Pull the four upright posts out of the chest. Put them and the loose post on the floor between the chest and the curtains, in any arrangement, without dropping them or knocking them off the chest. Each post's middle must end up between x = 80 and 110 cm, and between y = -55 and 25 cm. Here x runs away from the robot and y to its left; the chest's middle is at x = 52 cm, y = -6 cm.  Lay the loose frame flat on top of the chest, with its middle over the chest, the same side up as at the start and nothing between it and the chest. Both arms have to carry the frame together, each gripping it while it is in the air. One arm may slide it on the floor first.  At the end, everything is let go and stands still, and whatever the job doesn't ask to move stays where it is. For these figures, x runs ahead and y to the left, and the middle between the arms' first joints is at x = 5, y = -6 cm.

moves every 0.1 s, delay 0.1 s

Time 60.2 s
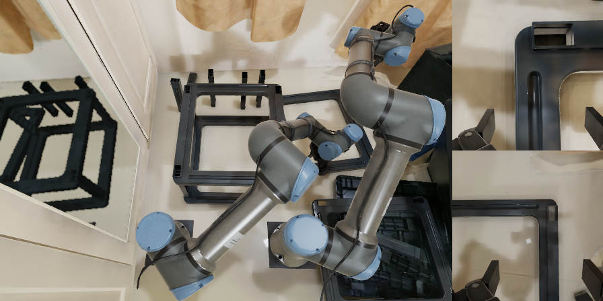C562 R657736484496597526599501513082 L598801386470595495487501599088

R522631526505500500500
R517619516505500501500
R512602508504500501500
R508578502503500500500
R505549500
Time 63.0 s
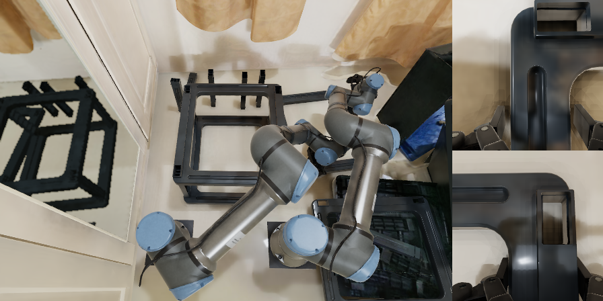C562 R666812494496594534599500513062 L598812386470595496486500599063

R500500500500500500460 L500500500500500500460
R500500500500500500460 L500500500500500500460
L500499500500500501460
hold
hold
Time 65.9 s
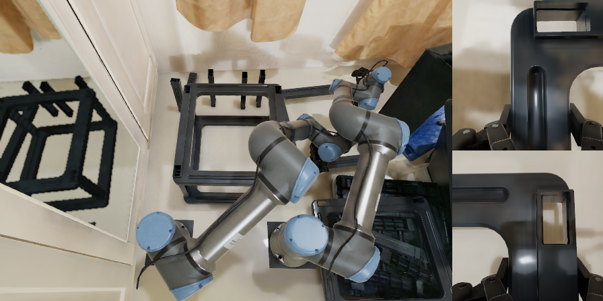C562 R667798493496593536599500512062 L597800385469595498488498599057

R500484497502501501490 L499489499
R501483498 L499488499502501500490
R501484497 L498489499
R501483497501500500490 L499488500
R501483497502501500490 L499489499501500500490
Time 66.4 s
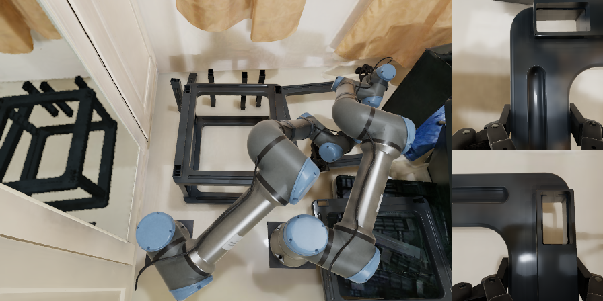C562 R667791492495593537599500511062 L597795385469595501489496599057

R501484497 L499489499
R501484497 L498489500502501500490
R501483497501500500490 L499488500
R501483497502501500490 L498488500
R501484497 L499488499501501501490
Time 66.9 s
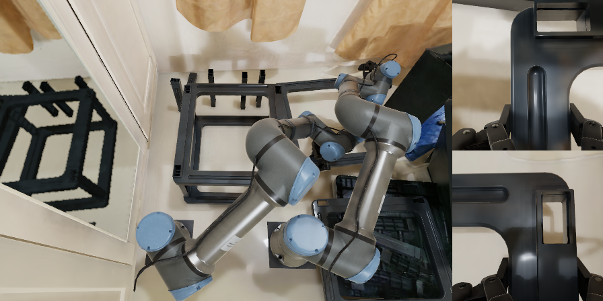C562 R668784491496592540599500510062 L596790385469595503490494599057

R501484497 L498489499
R501484497501500500490 L499489499502501501490
R500484497 L499489499
R501484497502500500490 L499489499
R501484497 L498488499501500500490
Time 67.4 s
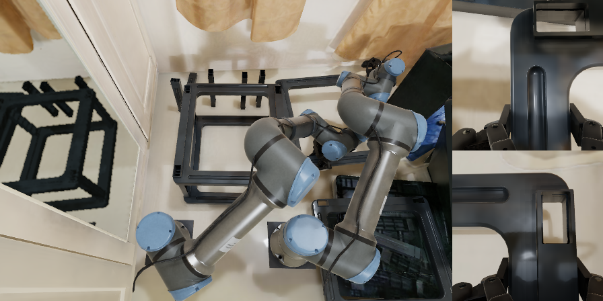C562 R668777490496591542600500509062 L596785385468595505491492599057

R501484496501501501490 L498488499502501500490
R501483496 L498488500
R502483496501501500490 L499489500
R501483497502501500490 L499489499501500500490
R501485497 L498489499
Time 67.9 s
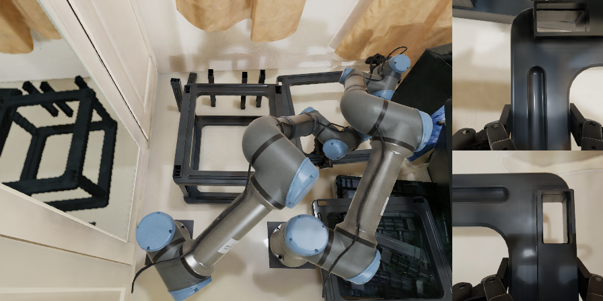C562 R669769488497590543600500508062 L595779384468595507492490599057

R501484497 L498489499502501500490
R501484497501501500490 L499489499
R501483496 L499489499
R501483497502501500490 L499489499501501501490
R501483496 L499488499
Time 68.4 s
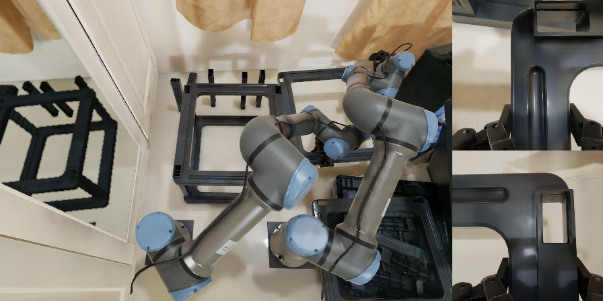C562 R669762487497589545600500507062 L594774384468594509493488599057

R501484496502500501490 L498489499502501500490
R500484497 L499489499
R501484497501500500490 L498489499502501500490
R501483497501501500490 L498489499
R501484496 L498488499
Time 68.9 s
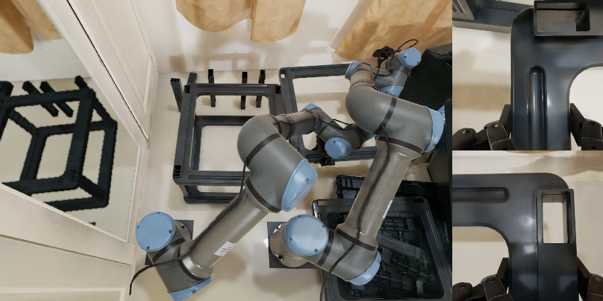C562 R670755486497588547600500507062 L594769384469594512494485599057

R501483496502501500490 L499489499501501500490
R501483496 L499489499
R501483496 L499489499502501500490
R501484497501501500490 L499489499
R500484496 L498489499
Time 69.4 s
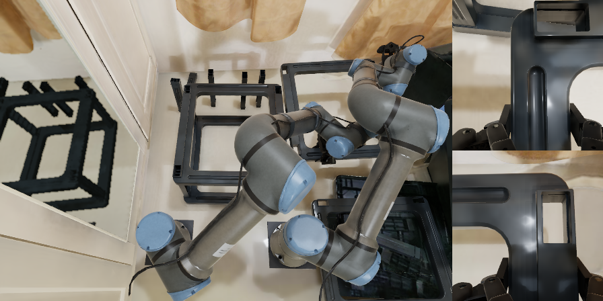C562 R670747485498587549600500505062 L593764384469594514495484599057

R501484496502501500490 L498489499501501501490
R501484496 L498489499
R501484496502500501490 L498489499502501501490
R501483497 L498488499
R501483496502501500490 L498489499
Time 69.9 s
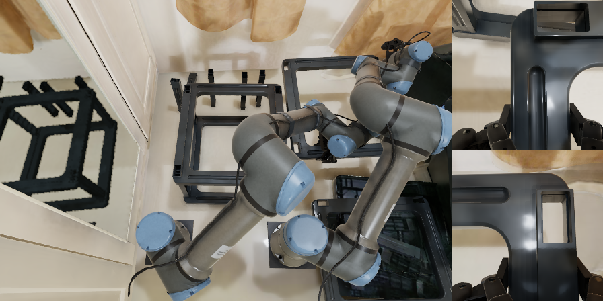C562 R671740483498586551600500504062 L593758383468593516496482598057

R501484496 L499490499501500500490
R501483496 L498490499502501500490
R501484496501500501490 L499489499
R501483496 L498488499
R501483496502501500490 L499489498501501500490
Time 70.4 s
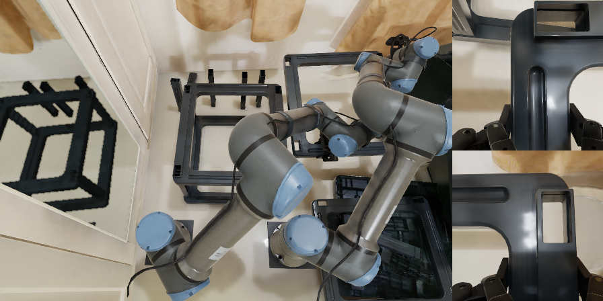C562 R671733482498585553600500503062 L592753383469593519497479598057

R501483496 L498489499
R501483496 L498489499
R501484497501500500490 L499489499501501501490
R501484496 L499489499
R501483496502501500490 L499490499502501501490
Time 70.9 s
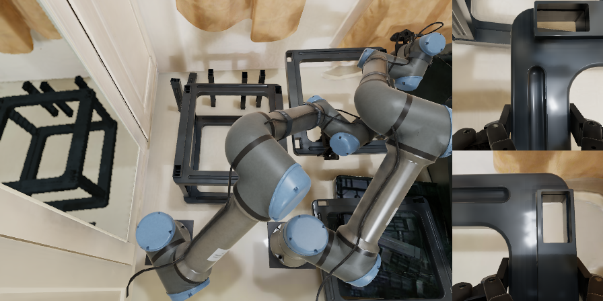C562 R671726480499584554600500502062 L591748383469593521498478597057

R501483496 L498489498
R501483496 L498489499
R501483496502501500490 L499488499501500500490
R501482496 L499488499502501500490
R501483496 L499489499
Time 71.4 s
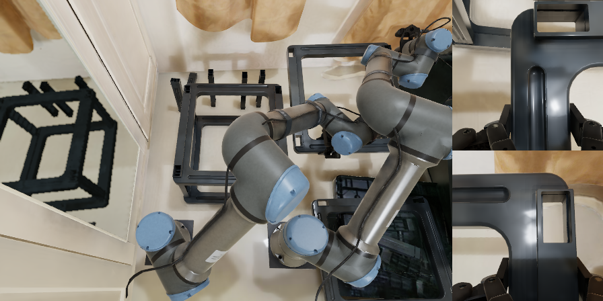C562 R672719478500583556600500501062 L591743382469592523499476597057

R500485496 L498489499
R500483496501500500490 L498489499501501500490
R500482496502501500490 L498489499
R500482496 L498489499
R500483496 L498489498501500500490
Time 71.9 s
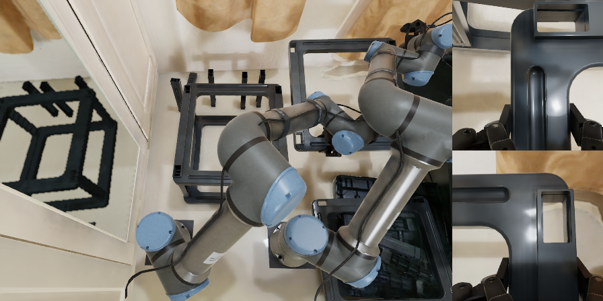C562 R672712477500582558600500500062 L590737382469592525500474596057

R500483496501500500490 L498489498502501500490
R501483496502500500490 L498489499
R498485495 L494490498
R493487494 L490490497
R490487494500501500490 L487490496
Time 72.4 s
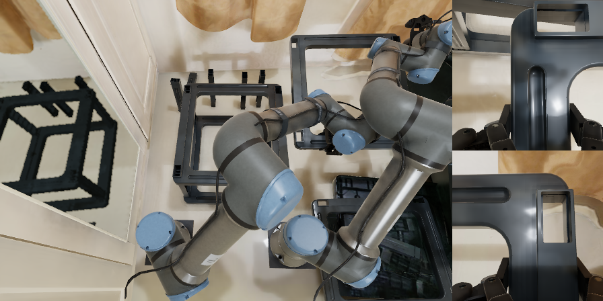C562 R672705475500581559600500500062 L589732381470591527501472596057

R490487495 L487490497
R490487494 L487491497500501501490
R490488494501501500490 L487491496
R493491496 L490494498
R490497498 L489498498
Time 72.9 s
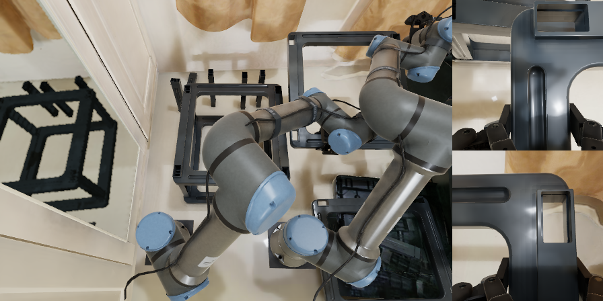C562 R667700472501580559600500498062 L583727380470591528502471596057

R488502498499500500490 L487501497
R484503497 L483501496498500500490
R484503497498500500490 L484500496
R484503497 L483501495
R484503497 L483502496498500501490
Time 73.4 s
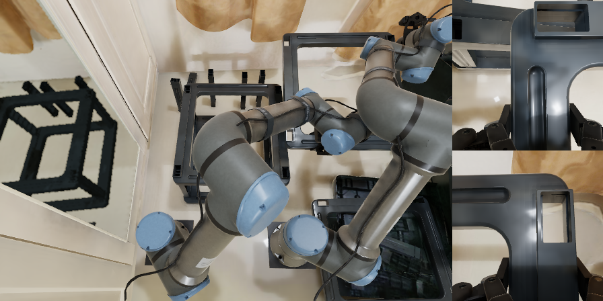C562 R661701471501581558600500498062 L577726378470592527502473596057

R486503497499500500490 L485501496
R486503497 L485501496
R484504497498500500490 L484502496498500500490
R484505497 L484502495
R484504497 L484502496
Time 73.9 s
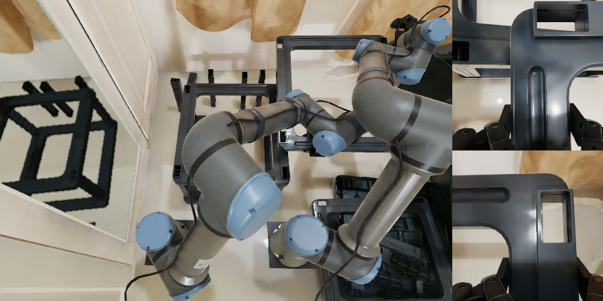C562 R655703470501583556600501498062 L571727377470592525502475597057

R484504497499500500490 L484502495498499500490
R484504497 L484501496
R485504497498500499490 L485501496
R485504497 L484502496498500501490
R485504497498500500490 L484501497
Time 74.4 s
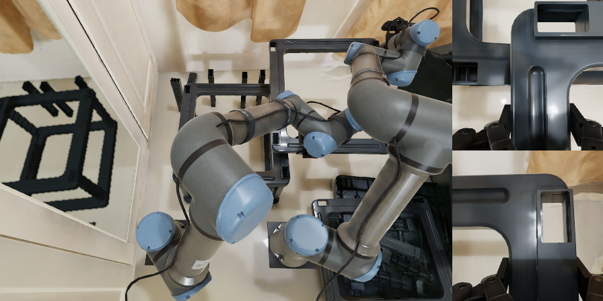C562 R648705469501584555600500498062 L564727375470593522502477597057

R485505497 L484501496
R484504497 L484502496498500500490
R484505497499500500490 L484502495
R484504497 L484502496
R485504497498500500490 L485502496498500500490
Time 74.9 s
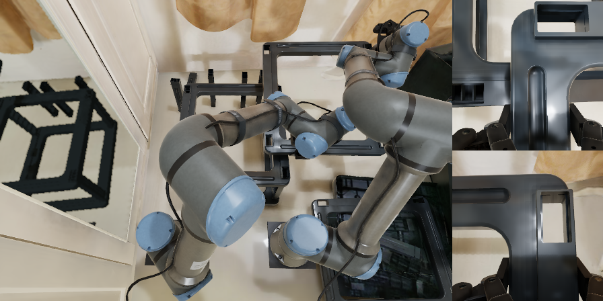C562 R641708467501585553600500498062 L557727373470593520502479598057

R486504497 L485502496
R485504497 L484501495
R484504496499500500490 L483502495498500501490
R485504497 L484501496
R485504497498500499490 L484502496
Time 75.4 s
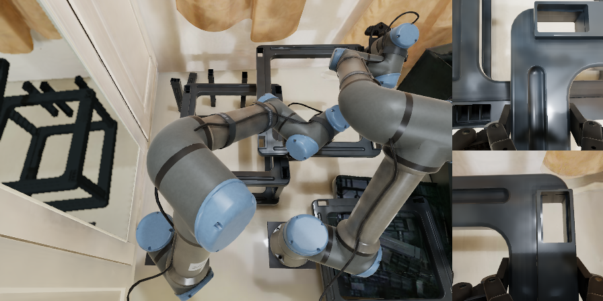C562 R634710466501586551600501498062 L550727371470593518502481598057

R484504497 L484502495498500500490
R485504496 L484502495
R485504496499500500490 L484502495
R485504497 L484502496498500500490
R485504497498500500490 L484501496
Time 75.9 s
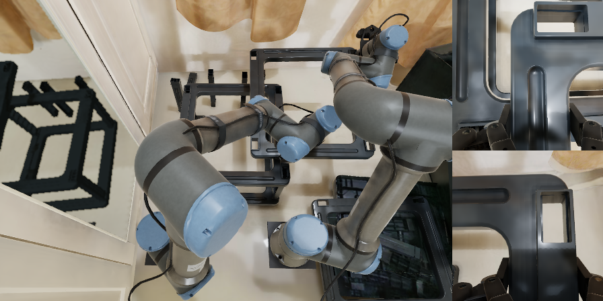C562 R627712464501587549600500498062 L543727369470594517502483599057

R485504496 L484502495
R484503496 L484502495498500501490
R485504496499500500490 L484502495
R485504497 L484501496
R484504496 L484502495498500500490
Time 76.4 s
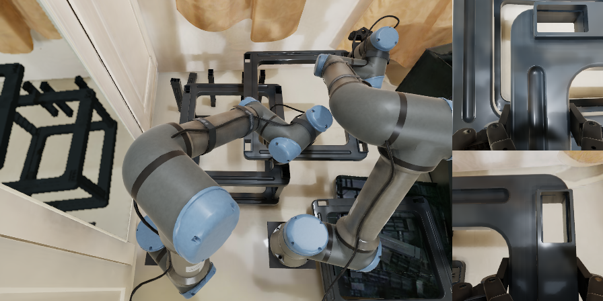C562 R620714463501588547600500498062 L536727367470594515502485599057

R485503496499500500490 L484502495
R485503496 L484502495
R484503497 L484502495498499501490
R485504496499500500490 L484502495
R484503496 L483502495
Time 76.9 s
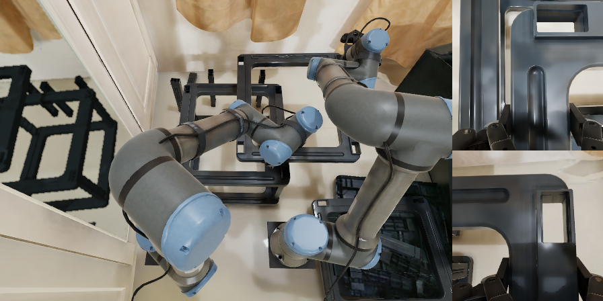C562 R613716461501589546600500498062 L529727365469594513502487599057

R485503496 L484502496
R485503496499500499490 L484502496498500500490
R486503497 L484501496
R484503496 L483501495
R484504496499500500490 L484501495
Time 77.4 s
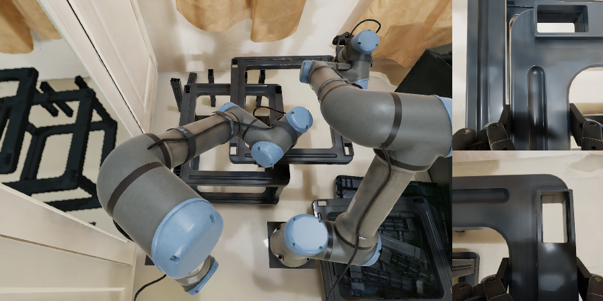C562 R606718460501590544600500498062 L522728364470595511502489599057

R485503496 L484502495498500500490
R485503496 L484502496
R486503496499500500490 L484502495
R485503496 L484502495
R485503496 L484501495
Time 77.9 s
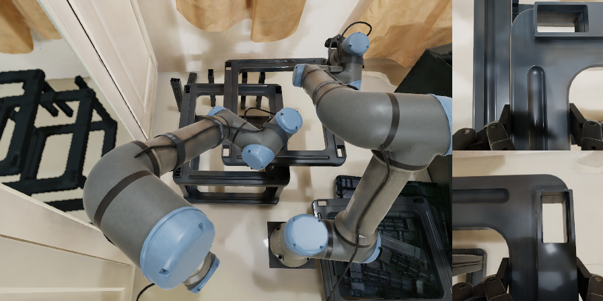C562 R599720458501591542600500498062 L516728362470595510502491600057

R485502495499500500490 L483501495498500501490
R485502496 L483501496
R485503495 L483502495
R484503496 L483502494
R485502496499500500490 L485501495498500500490
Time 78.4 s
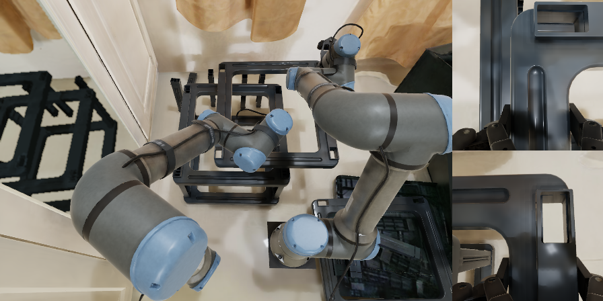C562 R592721456500591541600500498062 L508728360470595508502492600057

R485502497 L484501496
R485503496 L484502495
R484503496 L483503494
R485502496 L484502495
R485502496499500499490 L484501495498500501490
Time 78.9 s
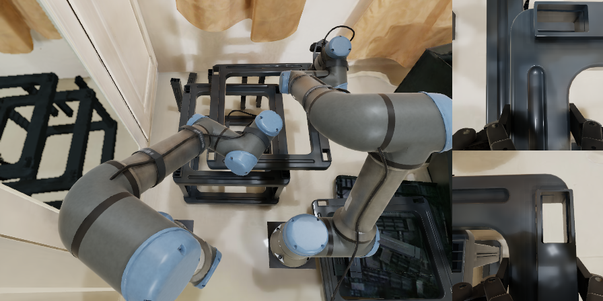C562 R585723454500592540600501498062 L501728358470595507502493600057

R485502496 L484501495
R485502495 L484502495
R485502495 L484502495
R485502496 L484501495
R484503496499500500490 L484501495498500500490
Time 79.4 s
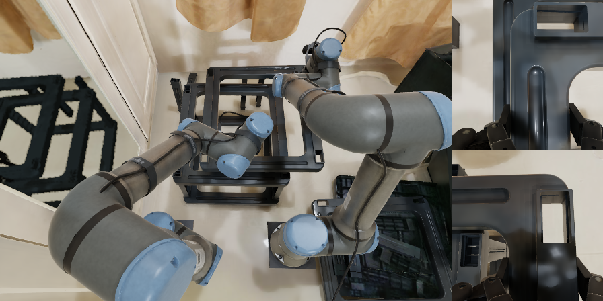C562 R578724452501592539600500498062 L495728356469595506502494600057

R485503496 L484501495
R485503495 L483502495
R484502495 L483502494
R485502496499500500490 L484502495
R485502496 L485501495
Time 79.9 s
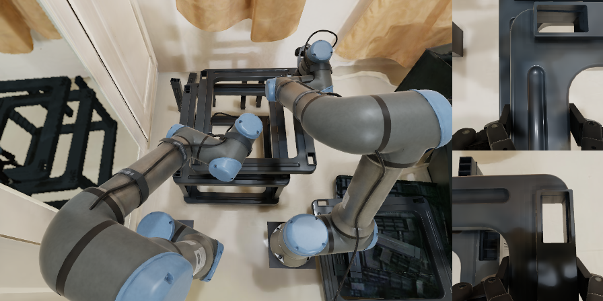C562 R571725450501593538600500498062 L487728354470595505502496600057

R486503496 L485502495498500500490
R485503496 L484502495
R485504496 L484503495
R484503496499500500490 L484503495
R485503496 L484502495498500501490
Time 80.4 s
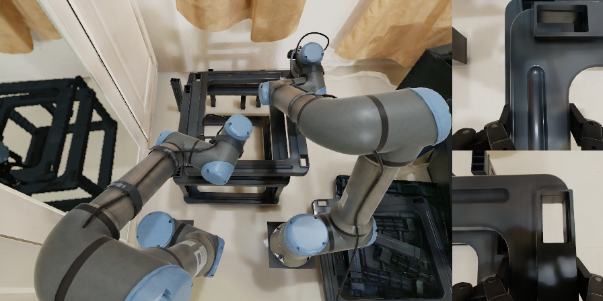C562 R564727449501593537600500498062 L481729352470595504502497600057

R486503496 L484502495
R486504496 L485503495
R486504496 L486505495
R487505497499500500490 L487505495
R488504497 L488504496
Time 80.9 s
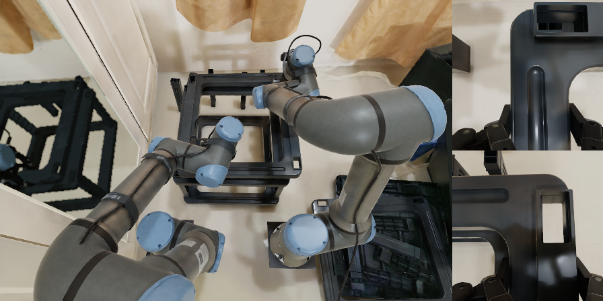C562 R558729447501593536600500498062 L474729351469595503502498600057

R490505497 L489504496
R491504497 L490504497498500500490
R492504498 L491504497
R492504498 L492503497
R493504498 L493503496
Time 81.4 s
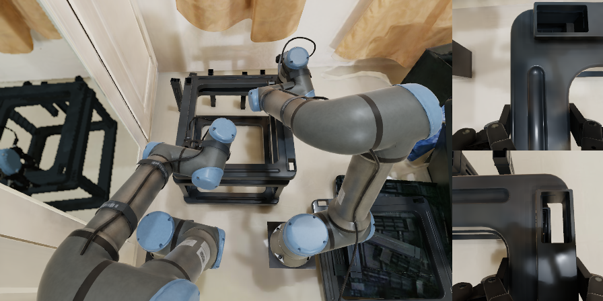C562 R553731446501594535600500498062 L469731350469595502502499600057

R494504498 L493503497
R495504499 L494503497
R496503499 L496503498
R498503500 L498504498
R500504500 L499505499
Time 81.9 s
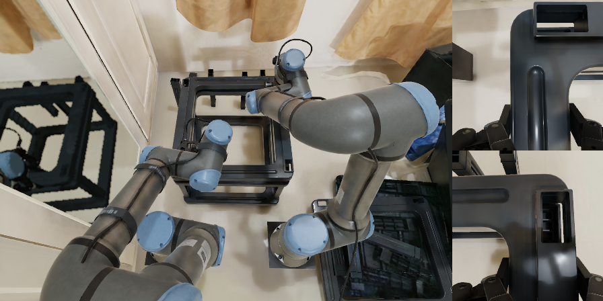C562 R551732445501594535600500498062 L467731349469595502502499600057

R500505500 L499506499
R501505500 L500505499
R501505499 L500505499
R501504499 L500505499
R501505499 L500505498
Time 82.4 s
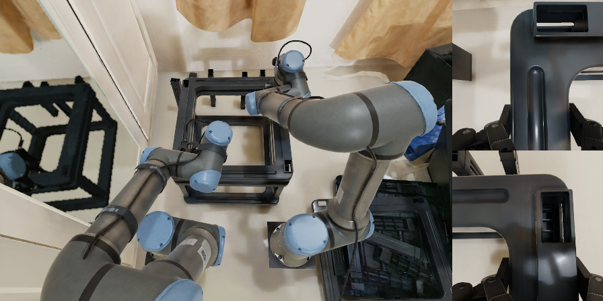C562 R551733445501594535600500498062 L467733349469595502502499600057

R500505499 L500505499
R500505499 L500504499
R501504499 L500505499
R500504499 L500504498
R500505499 L500505498
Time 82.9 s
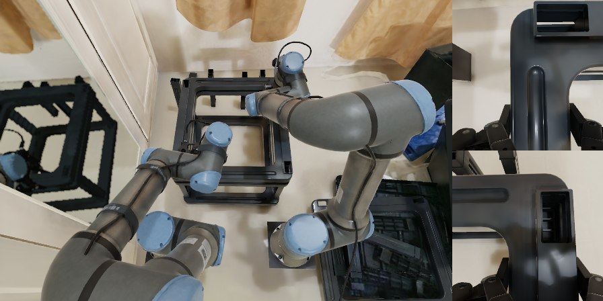C562 R551735445501594535600500498062 L467734349469595502502499600057

R500505499 L500504498
R500505500 L500505499
R500504499 L500505499
R500504499 L500504498
R501502499 L500503498
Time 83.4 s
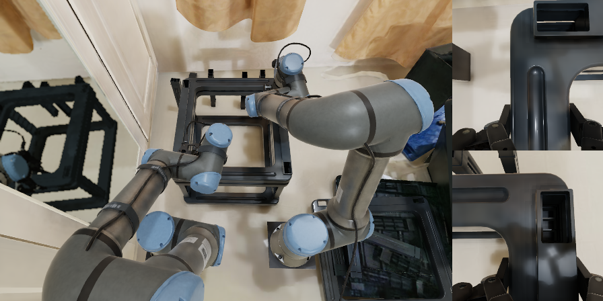C562 R551736445501594535600500498062 L467736349469595502502499600057

R500502499 L500502498
L500502499
L500502499
L500502499
L500501499
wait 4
R500500500499500500521 L500501499499500500527
R500500500499500500521 L500501499499500500527
R500500501499500500521 L500501499500500500527
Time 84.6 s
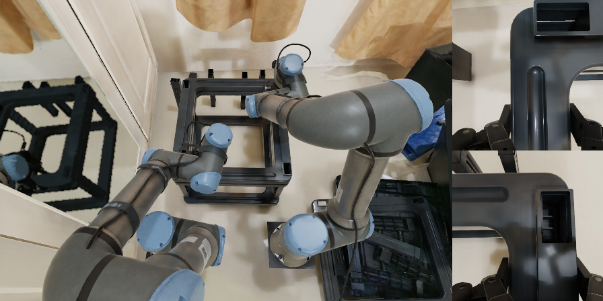C562 R551737445501594534600500498066 L467736349469595501502500600061

R500499502500500500513 L500500500500500500519
R500499502 L500500500500500500507
hold
hold
R500498501
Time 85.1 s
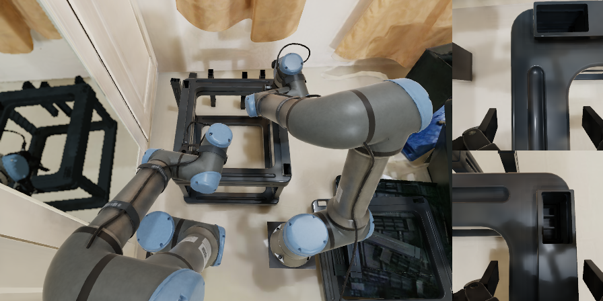C562 R551737445501594533600500498083 L467736348469595501502500600084

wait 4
R500493500 L500494500
R500487500 L500488500
R500483500 L500483501
R500483501 L500483501
R500483501 L500483500
R500483500 L500483500
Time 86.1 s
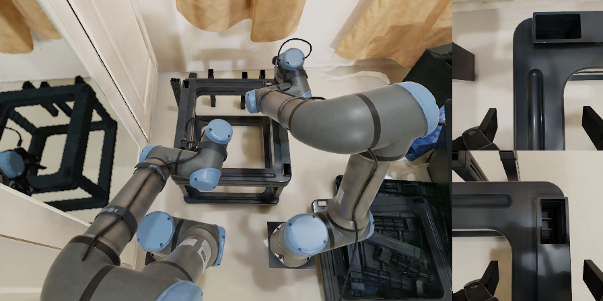C562 R551731445501594534600500498083 L467731349469595500502500600084

R501483500 L500483500
R501483500 L500483501
R500483501 L500483500
R500483500 L500484500
R500483500 L500484500
